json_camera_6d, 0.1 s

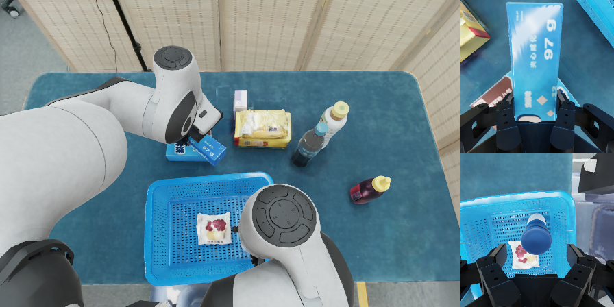R 57 185 605, 0 36 93, -3 93 -36, 76. L -109 -54 809, -2 37 93, -64 71 -30, 46. Camera 854, 1 -36 -93
{"right": {"position": [0.057, 0.185, 0.605], "rotation": [1.000, 0.025, -0.007, -0.026, 0.932, -0.363], "gripper": 0.076}, "left": {"position": [-0.109, -0.054, 0.809], "rotation": [0.770, 0.596, -0.225, -0.637, 0.712, -0.295], "gripper": 0.046}}

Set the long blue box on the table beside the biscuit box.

{"right": {"position": [0.064, 0.173, 0.607], "rotation": [1.000, 0.026, -0.007, -0.027, 0.931, -0.363], "gripper": 0.085}, "left": {"position": [-0.120, -0.058, 0.802], "rotation": [0.767, 0.600, -0.225, -0.641, 0.711, -0.289], "gripper": 0.006}}
